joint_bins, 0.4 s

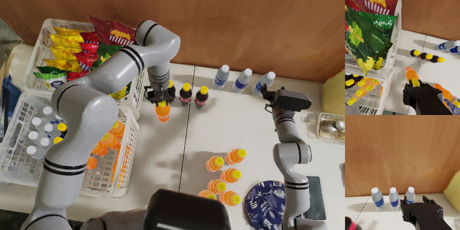R joints 20 108 -89 -91 -167 -50 197, 547 -290 196, 84 -1 -54, -1 -100 -1, 63. L joints 68 78 18 41 24 80 -221, 394 106 268, -6 -1 -100, 25 -97 0, 27. Camera 127 21 1008, 30 5 -95, 18 -98 0

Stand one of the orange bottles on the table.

128 127 128 128 128 129 127 255 149 157 129 98 130 120 137 0
